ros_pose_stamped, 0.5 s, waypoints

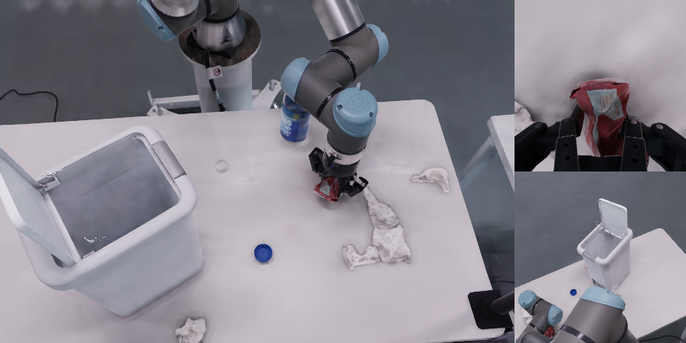R 344 458 28, 0 0 -100, -26 -97 0, 41. Camera 854 501 978, -44 -20 -88, -41 91 0
pose: {position: {x: 0.3444, y: 0.4585, z: 0.0280}, orientation: {x: -0.991, y: 0.131, z: -0.001, w: 0.001}}
gripper: {position: 0.0412}

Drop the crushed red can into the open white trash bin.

pose: {position: {x: 0.3442, y: 0.4583, z: 0.0529}, orientation: {x: -0.991, y: 0.131, z: 0.000, w: 0.001}}
gripper: {position: 0.0003}
